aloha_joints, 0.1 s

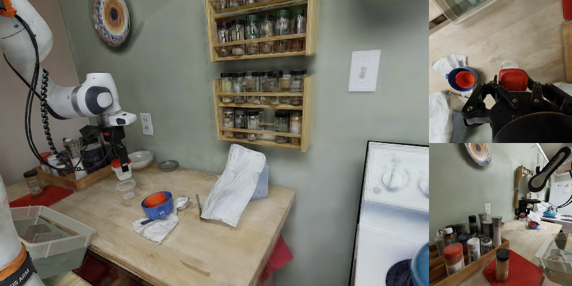R joints -3 -2 24 -142 -1 142 44, 445 161 129, 2 -1 -100, 40 92 0, 75. Camera -75 -599 500, 79 51 -34, 52 -85 -8
[-0.055, -0.031, 0.412, -2.480, -0.022, 2.471, 0.771, 0.85]

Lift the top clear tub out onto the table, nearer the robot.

[-0.056, -0.026, 0.413, -2.463, 0.008, 2.440, 0.730, 0.74]
